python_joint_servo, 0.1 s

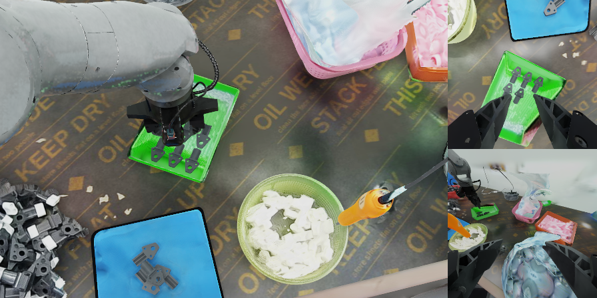R joints -146 -45 171 -101 33 26 79, 257 -508 298, 71 40 -58, 51 -86 3, 79. L joints 151 96 -113 -83 -19 -32 -29, 421 33 95, -3 1 -100, 1 100 1, 39. Camera 92 -20 824, 37 -3 -93, -9 -100 0
right.servo_j([-2.555, -0.780, 2.982, -1.760, 0.583, 0.450, 1.385])
right.gripper.move(0.079)
left.servo_j([2.629, 1.683, -1.976, -1.441, -0.336, -0.559, -0.510])
left.gripper.move(0.039)

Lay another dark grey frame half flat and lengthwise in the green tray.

left.servo_j([2.534, 1.654, -1.982, -1.643, -0.684, -0.253, -0.605])
left.gripper.move(0.040)
